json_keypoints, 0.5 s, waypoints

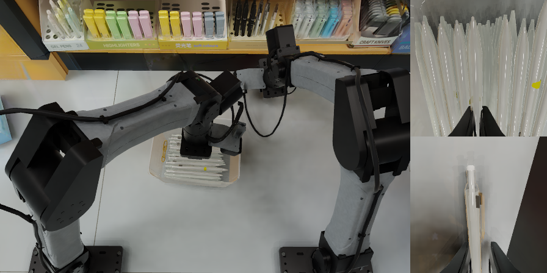R 483 -175 17, 46 8 -88, 87 15 47, 17. L 256 12 62, 0 1 -100, -100 8 0, 7. Camera -1 -3 727, 40 0 -92, 0 -100 1
{"right": {"points": [427.2, -184.9, 123.1, 466.3, -178.3, 8.3, 498.8, -172.5, 25.8]}, "left": {"points": [255.8, 10.9, 182.4, 242.0, 12.9, 62.4, 269.3, 10.9, 62.4]}}

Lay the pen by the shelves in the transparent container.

{"right": {"points": [424.4, -185.6, 121.2, 469.7, -178.2, 9.9, 487.2, -175.1, 19.0]}, "left": {"points": [255.6, 11.3, 184.9, 234.1, 14.0, 65.0, 276.3, 10.7, 64.9]}}
